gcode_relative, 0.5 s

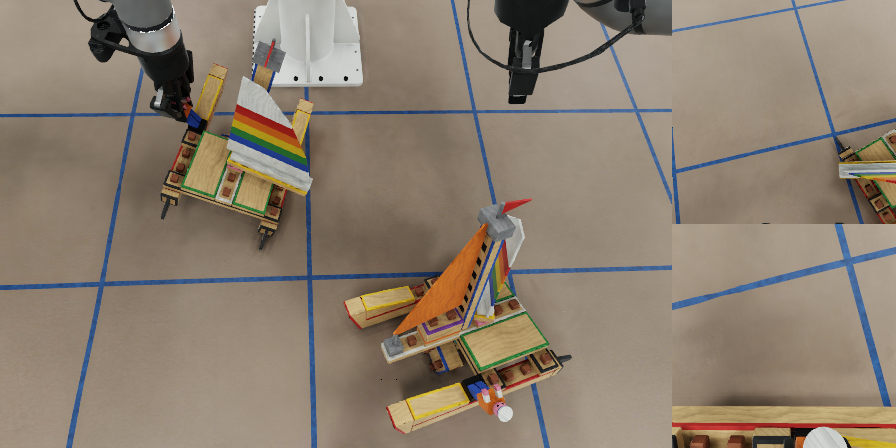R 306 -239 146, 0 -4 -100, -97 25 0, 33. L 459 276 379, 7 29 -96, 97 -25 0, 46. Camera 851 -9 816, -41 6 -91, 5 100 5

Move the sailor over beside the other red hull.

T1 G91 G1 X-0.4 Y1.0 Z52.7 A0.0 B0.0 C0.0 S45.4
T2 G91 G1 X0.0 Y0.0 Z0.0 A0.0 B0.0 C0.0 S46.4
